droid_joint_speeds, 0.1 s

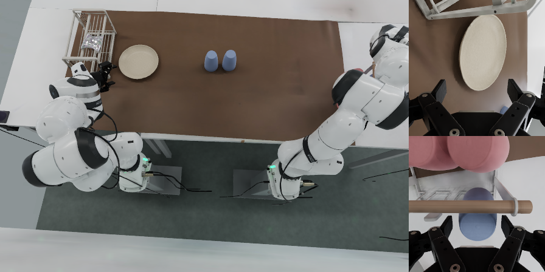R joints -11 11 -31 -108 -2 120 -121, 451 -821 151, -7 -12 -99, 99 -16 -5, 78. L joints 9 -35 11 -167 -71 147 19, 407 500 125, 67 -35 -65, 58 -29 76, 87. Camera -222 12 1168, 30 1 -95, 5 -100 0

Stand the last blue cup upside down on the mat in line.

[0.00, 0.00, 0.00, -0.01, -0.01, 0.01, 0.01, 0.11, 0.00, 0.00, 0.00, 0.00, 0.00, 0.00, 0.00, 0.00]
